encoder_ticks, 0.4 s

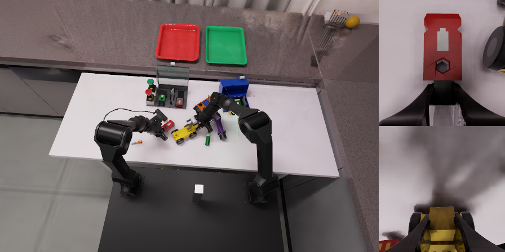R joints 29 127 -85 32 59 71, 309 1 32, -24 41 -88, -86 -51 0, 22. L joints -11 96 -33 -63 18 90, 279 186 25, 31 -30 -90, -68 -73 1, 16. Camera -179 37 995, 46 0 -89, 5 -100 2
2373,3488,1078,2415,2724,2853,22,1918,3142,1676,1333,2253,3074,16

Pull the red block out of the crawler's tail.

2373,3488,1078,2415,2724,2853,0,1918,3160,1684,1268,2236,3140,0
